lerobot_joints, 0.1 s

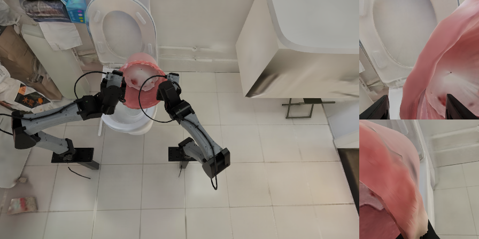R joints 34 51 53 -35 17 30, 273 -190 644, 83 20 -52, 5 -96 -29, 3. L joints -67 82 74 -22 -60 -13, 279 26 705, 97 -6 -25, -12 -97 -23, 52. Camera -256 -205 1505, 38 -6 -92, -2 -100 5
{"right_j1.pos": 33.7, "right_j2.pos": 51.3, "right_j3.pos": 53.2, "right_j4.pos": -35.0, "right_j5.pos": 17.3, "right_j6.pos": 30.5, "right_grip.pos": 3, "left_j1.pos": -66.8, "left_j2.pos": 82.0, "left_j3.pos": 73.8, "left_j4.pos": -22.0, "left_j5.pos": -59.8, "left_j6.pos": -12.8, "left_grip.pos": 53}

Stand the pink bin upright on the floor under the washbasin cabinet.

{"right_j1.pos": 32.6, "right_j2.pos": 50.8, "right_j3.pos": 54.2, "right_j4.pos": -36.5, "right_j5.pos": 17.2, "right_j6.pos": 32.1, "right_grip.pos": 0, "left_j1.pos": -75.2, "left_j2.pos": 81.4, "left_j3.pos": 79.4, "left_j4.pos": -38.4, "left_j5.pos": -66.6, "left_j6.pos": -23.7, "left_grip.pos": 53}
